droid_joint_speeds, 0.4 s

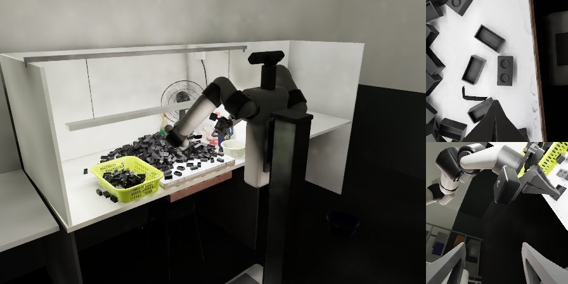R joints -45 47 -54 -77 69 41 -78, 425 -92 205, -18 97 -14, 48 -3 -88, 56. L joints -29 37 -45 -105 -21 30 -65, 469 60 83, 6 -36 -93, -99 12 -11, 0. Camera -848 990 753, 72 -60 -34, -64 -77 0

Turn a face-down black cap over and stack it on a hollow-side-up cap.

[-0.02, 0.04, -0.02, -0.06, -0.24, -0.21, -0.03, 0.36, -0.09, -0.23, -0.17, 0.19, -0.17, 0.18, -0.12, 0.58]
